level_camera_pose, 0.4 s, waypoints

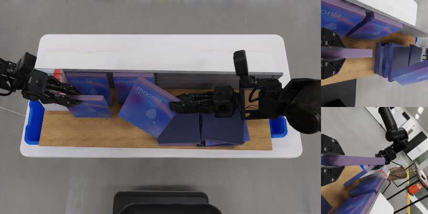R 38 629 209, -94 32 6, 25 60 76, 19. L -276 736 263, 76 64 -9, -2 -12 -99, 18. Camera 1002, 0 95 30, 100 0 0
R509657302406532506525560576019 L431684316576564491498488401018

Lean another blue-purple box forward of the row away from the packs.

R497663308411545499519539590000 L431684316577564492498490401000
